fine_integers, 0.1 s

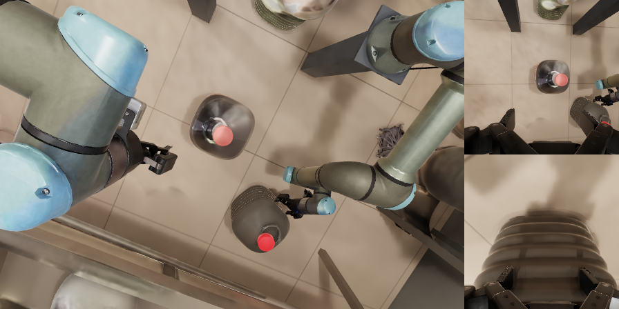R -713 -452 174, -51 26 -82, -44 -90 -1, 88. L -461 170 988, 0 -12 -99, 0 -99 12, 87. Camera -314 85 1531, -18 -14 -97, 43 -90 5
-71307,-45169,17367,-27938,6487,8802,8760,-46064,16966,98817,30240,4,-41,8699

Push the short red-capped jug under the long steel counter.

-72401,-44952,18353,-27891,6557,9002,8760,-46050,16986,98796,30249,11,-22,8706
